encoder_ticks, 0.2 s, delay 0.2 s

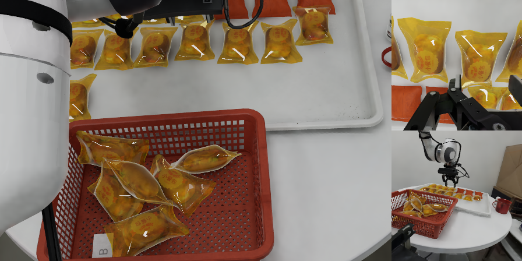R joints 9 60 -5 -79 8 154 -8, 782 68 89, 26 3 -97, -16 99 -1, 65. Camera -97 -209 855, 61 21 -76, 19 -97 -12
2148,2731,1988,1150,2135,3800,1951,65

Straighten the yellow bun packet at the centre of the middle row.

2148,2856,1982,1289,2141,3786,1968,73
